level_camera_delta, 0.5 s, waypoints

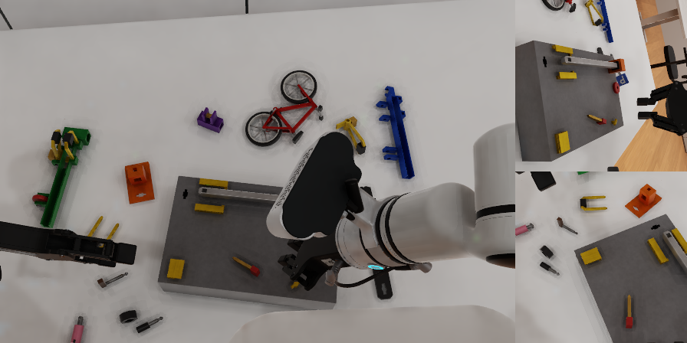R 42 634 194, -40 90 18, 47 3 88, 18. L -151 571 173, 87 49 -2, 48 -86 -20, 62. Camera 753, 0 91 43, 100 0 0

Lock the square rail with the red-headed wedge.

R489494473499511491499 L501499501500500500500
